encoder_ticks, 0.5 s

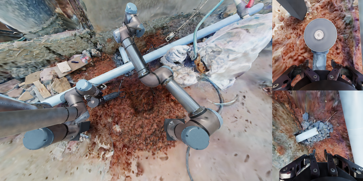R joints -57 -187 31 -101 106 -52, 814 34 398, 3 36 -93, -100 5 -1, 36. L joints 34 -72 147 -163 -95 9, 271 219 271, -9 -4 -99, 90 43 -10, 87. Camera 136 -104 1029, 27 0 -96, 0 -100 0
1400,-76,2400,894,3259,1459,36,2436,1227,3721,189,964,2155,87

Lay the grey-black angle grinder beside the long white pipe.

1400,-76,2400,894,3259,1459,36,2433,1292,3727,118,962,2152,84
